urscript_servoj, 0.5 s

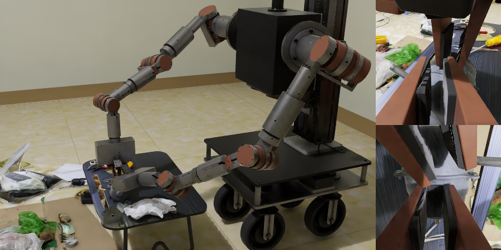R joints -30 101 101 -10 -14 69 -67, 684 -95 88, 0 0 -100, 100 -2 0, 12. L joints -118 -92 148 -38 27 -19 -47, 684 -53 93, 35 -87 -35, -93 -37 0, 9. Torso joints 136. Base. Camera 1001 1438 859, -35 -87 -34, -93 37 0
servoj([-0.5251, 1.7699, 1.7560, -0.1702, -0.2457, 1.2097, -1.1707]) # right
rq_move(214) # right
servoj([-2.0658, -1.6132, 2.5753, -0.6638, 0.4661, -0.3338, -0.8231]) # left
rq_move(224) # left
set_torso([0.136])
set_base([0.000, 0.000, 0.0000])

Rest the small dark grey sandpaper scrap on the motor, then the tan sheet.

servoj([-0.4197, 1.7498, 1.7682, 0.0363, -0.2494, 1.1116, -1.1439]) # right
rq_move(228) # right
servoj([-2.0674, -1.5976, 2.6057, -0.6932, 0.4719, -0.2896, -0.8580]) # left
rq_move(223) # left
set_base([0.000, 0.000, -0.0007])
